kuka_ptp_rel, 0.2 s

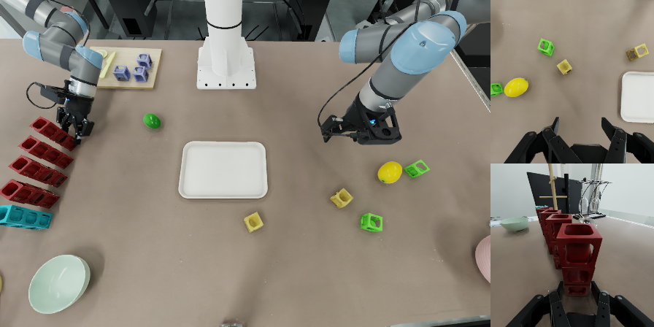R joints 9 -108 106 -72 47 123, 377 -582 18, 70 -42 -58, -51 -86 0, 62. L joints -51 -113 -107 -84 -123 -50, 503 335 181, 0 0 -100, -1 -100 0, 88. Camera 804 10 700, -41 7 -91, 5 100 5

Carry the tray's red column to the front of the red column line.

R: PTP_REL {A1 -1.26, A2 -0.72, A3 1.98, A4 -2.51, A5 -0.32, A6 1.76}
R: GRIP(71.5)
